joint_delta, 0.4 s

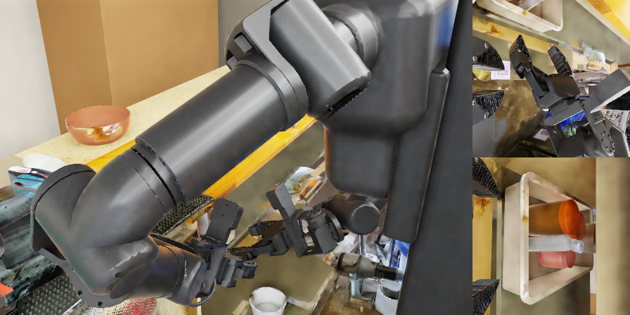R joints 11 -28 58 -87 -26 -19 -50, 299 -108 75, 88 0 -47, 0 -100 0, 99. L joints -48 60 -110 -111 25 -5 -6, 201 32 143, 5 -81 -58, -100 -2 -6, 25. Camera -201 722 804, 47 -76 -45, -85 -52 0

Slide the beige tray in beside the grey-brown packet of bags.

done
